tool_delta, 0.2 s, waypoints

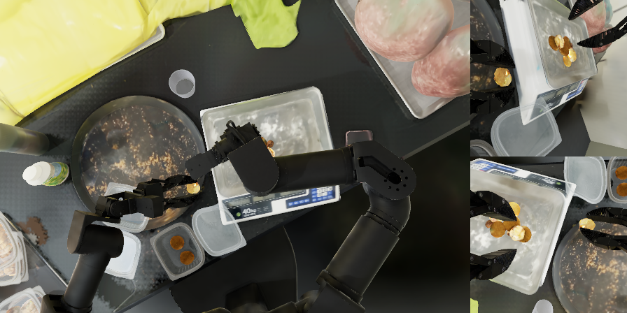R 3 1217 79, 0 100 0, -50 0 87, 50. L -125 1305 -25, 79 59 17, 7 18 -98, 32. Camera 1396, 0 100 5, 100 0 0

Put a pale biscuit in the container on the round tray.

R500501500500500500499 L499500498500500500493
